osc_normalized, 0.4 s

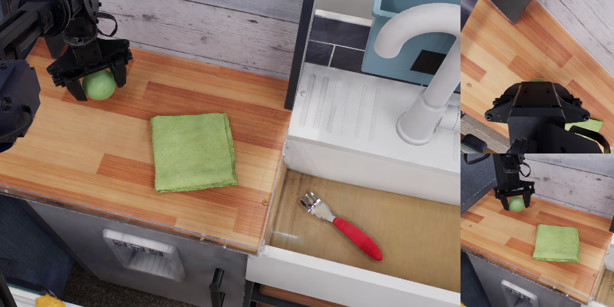R 335 109 181, -2 1 -100, 68 -73 -2, 41. Camera 22 -165 744, 43 13 -90, 30 -95 0

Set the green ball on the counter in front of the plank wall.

[-0.016, -0.343, 0.122, -0.003, 0.003, -0.047, 0.03]
